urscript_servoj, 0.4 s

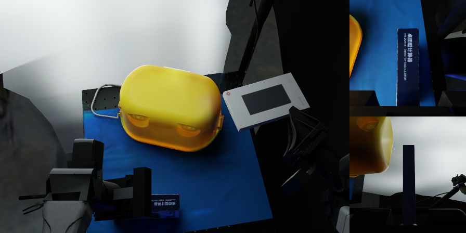R joints -13 94 41 52 -49 -90, 463 -259 213, 81 58 -1, 2 -1 100, 11. L joints -8 100 88 -74 26 88, 325 166 136, 0 -45 -89, -99 12 -6, 28. Camera 170 59 929, 40 -6 -91, -14 -99 0
servoj([-0.2294, 1.6332, 0.7164, 0.8990, -0.8508, -1.5653]) # right
rq_move(215) # right
servoj([-0.1461, 1.7469, 1.5440, -1.2975, 0.4563, 1.5350]) # left
rq_move(158) # left

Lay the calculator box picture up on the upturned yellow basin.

rq_move(255) # right
servoj([-0.1479, 1.6169, 1.5576, -1.3535, 0.4639, 1.5204]) # left
rq_move(255) # left
